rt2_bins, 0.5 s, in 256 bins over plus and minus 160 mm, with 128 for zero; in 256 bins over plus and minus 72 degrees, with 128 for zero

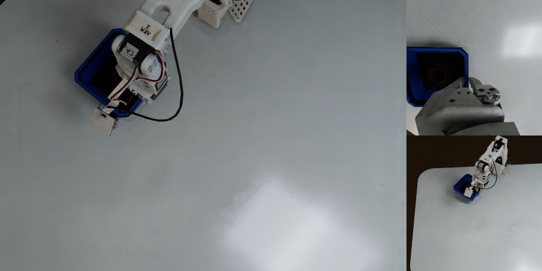R 170 -123 66, 3 -4 -100, 67 75 -1, 6. Camera 350 -40 688, -18 -1 -98, 7 100 -3

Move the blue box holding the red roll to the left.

0 121 232 128 128 128 195 255
